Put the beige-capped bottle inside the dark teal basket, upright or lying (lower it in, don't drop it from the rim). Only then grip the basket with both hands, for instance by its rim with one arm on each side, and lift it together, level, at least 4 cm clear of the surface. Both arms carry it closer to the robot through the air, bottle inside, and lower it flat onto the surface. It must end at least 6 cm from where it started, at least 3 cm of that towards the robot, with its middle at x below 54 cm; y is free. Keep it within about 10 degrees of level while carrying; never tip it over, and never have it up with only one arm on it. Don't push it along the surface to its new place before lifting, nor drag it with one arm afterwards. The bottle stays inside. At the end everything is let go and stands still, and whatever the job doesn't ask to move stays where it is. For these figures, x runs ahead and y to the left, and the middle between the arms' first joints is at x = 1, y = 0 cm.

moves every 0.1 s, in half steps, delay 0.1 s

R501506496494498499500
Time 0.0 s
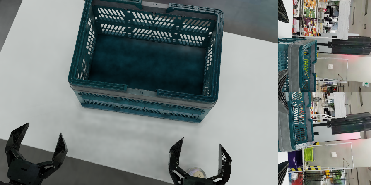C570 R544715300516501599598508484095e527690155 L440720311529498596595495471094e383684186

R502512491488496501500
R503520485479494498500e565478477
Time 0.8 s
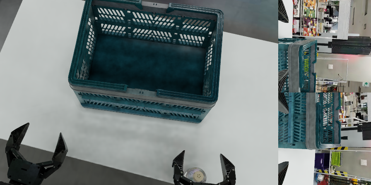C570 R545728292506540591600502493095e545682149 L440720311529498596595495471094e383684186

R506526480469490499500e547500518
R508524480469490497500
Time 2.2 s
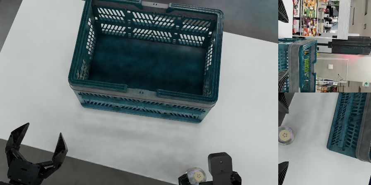C570 R548746279495586550599499511095e561693176 L440720311529498596595495471094e383684186

R500512492490496500500e528494526
R505508497492498500500
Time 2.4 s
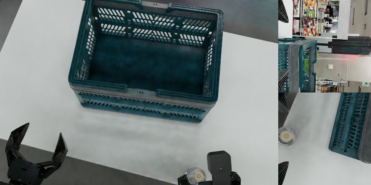C570 R547747278494588547599500512095e563693178 L440720311529498596595495471094e383684186

R503506497
hold
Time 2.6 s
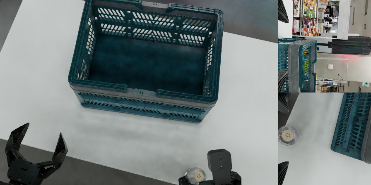C570 R548747278494589545599500512095e565693180 L440720311529498596595495471094e383684186

hold
hold
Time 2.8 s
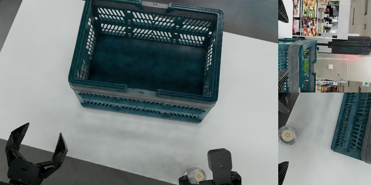C570 R548747278494589545599500512095e565693180 L440720311529498596595495471094e383684186

hold
R498512498500500500490
R495524497500500500490
R492544490498500500472e536468480
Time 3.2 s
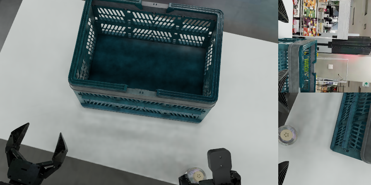C570 R548749278495589546599500512090e567691179 L440720311529498596595495471094e383684186

R489556488498500500476e540464479
R494552483496498499470
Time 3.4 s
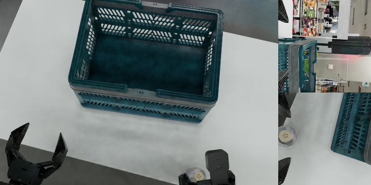C570 R547754278495589546599500512072e570688177 L440720311529498596595495471094e383684186

R493540487498498500480
R497520495500500500460
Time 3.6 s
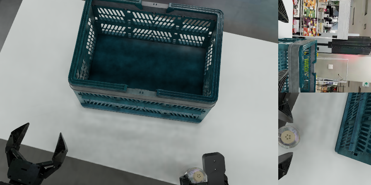C570 R547758277495589546599500512057e572687176 L440720311529498596595495471094e383684186

R498510492498500500460
R500502498500500500460
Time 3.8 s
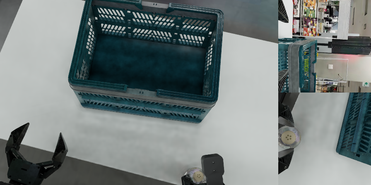C570 R546759276495589545599500512031e572687176 L440720311529498596595495471094e383684186

R500500498500500500470
R500500498500500500473
